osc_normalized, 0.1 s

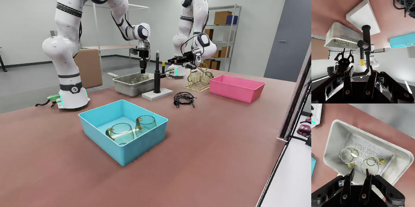R 38 2 146, 14 -20 -97, -55 80 -25, 44. L 235 95 240, -53 -82 -23, 83 -55 3, 54. Camera 990 -823 429, -64 65 -40, 71 70 1

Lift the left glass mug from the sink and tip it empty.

[0.000, -0.001, -0.018, 0.000, 0.000, 0.000, -0.01, 0.000, 0.000, 0.000, 0.000, 0.000, 0.000, -0.23]
